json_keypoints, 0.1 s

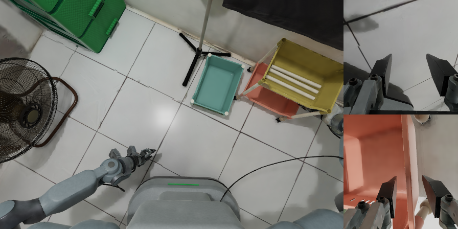R 458 -647 162, 45 22 -86, -43 -79 -43, 34. L 190 169 186, 16 -46 -88, 74 -53 41, 45. Camera 294 11 1231, 11 5 -99, 1 -100 -5
{"right": {"points": [404.3, -673.8, 265.8, 470.2, -625.5, 173.8, 446.7, -668.4, 150.5]}, "left": {"points": [171.5, 223.4, 290.8, 214.3, 151.4, 199.0, 166.2, 185.8, 172.4]}}

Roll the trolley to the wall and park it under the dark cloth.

{"right": {"points": [384.1, -689.4, 290.4, 449.3, -641.0, 198.0, 425.9, -684.0, 174.9]}}
